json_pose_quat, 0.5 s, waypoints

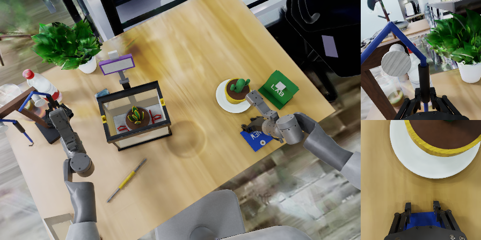R 439 -244 16, 40 18 -90, 42 -91 0, 39. L 588 454 172, 93 36 -8, 34 -92 -19, 16. Camera 177 83 1025, 31 -6 -95, -18 -98 0
{"right": {"position": [0.439, -0.244, 0.016], "rotation": [0.048, -0.952, -0.207, -0.221], "gripper": 0.039}, "left": {"position": [0.588, 0.454, 0.172], "rotation": [0.186, -0.734, -0.064, -0.650], "gripper": 0.016}}

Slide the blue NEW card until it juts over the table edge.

{"right": {"position": [0.396, -0.260, 0.014], "rotation": [0.049, -0.952, -0.209, -0.220], "gripper": 0.040}, "left": {"position": [0.588, 0.453, 0.161], "rotation": [0.185, -0.733, -0.064, -0.651], "gripper": 0.000}}
